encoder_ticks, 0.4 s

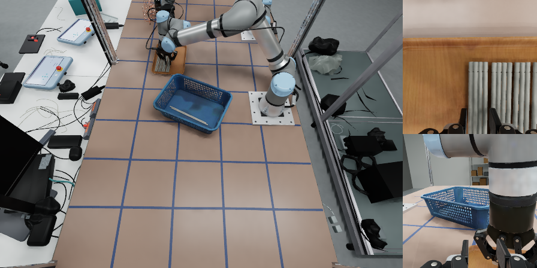R joints 81 -49 80 -55 -23 -157, 612 -81 158, -22 97 -14, 98 21 -5, 35. L joints -109 -132 -77 -62 95 -107, 647 32 31, 0 7 -100, 100 -5 -1, 29. Camera 459 1128 1024, -3 -48 -87, -100 0 4
2967,1487,2959,1420,1789,261,35,808,545,1176,1347,3132,836,29

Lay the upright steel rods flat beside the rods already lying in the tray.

2967,1487,2959,1420,1789,261,36,802,603,1287,1191,3108,825,68
